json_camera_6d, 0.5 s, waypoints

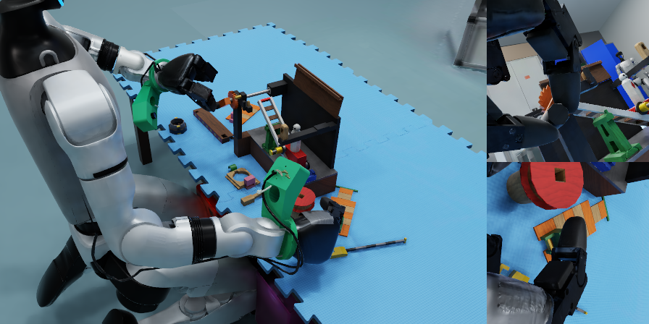R 109 70 848, -7 -31 95, 100 -5 6, 60, tips 2 49 128, -1 120 121, -42 46 51. L -64 -117 1000, 75 55 37, -38 -10 92, 14, tips -4 -79 126, -5 -100 122, -46 -48 60. Camera 655, 0 -79 -62
{"right": {"position": [0.109, 0.070, 0.848], "rotation": [-0.030, -0.948, -0.318, 0.997, -0.052, 0.060], "gripper": 0.060, "thumb": [0.002, 0.049, 0.128], "index": [-0.001, 0.120, 0.121], "middle": [-0.042, 0.046, 0.051]}, "left": {"position": [-0.064, -0.117, 1.000], "rotation": [-0.543, 0.828, -0.137, -0.381, -0.098, 0.919], "gripper": 0.014, "thumb": [-0.004, -0.079, 0.126], "index": [-0.005, -0.100, 0.122], "middle": [-0.046, -0.048, 0.060]}}

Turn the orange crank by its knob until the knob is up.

{"right": {"position": [0.109, 0.071, 0.848], "rotation": [-0.031, -0.948, -0.316, 0.997, -0.053, 0.061], "gripper": 0.067, "thumb": [0.002, 0.050, 0.128], "index": [-0.001, 0.118, 0.121], "middle": [-0.042, 0.046, 0.051]}, "left": {"position": [-0.065, -0.144, 0.986], "rotation": [-0.538, 0.830, -0.148, -0.385, -0.086, 0.919], "gripper": 0.000, "thumb": [-0.004, -0.079, 0.126], "index": [-0.005, -0.100, 0.122], "middle": [-0.046, -0.048, 0.060]}}
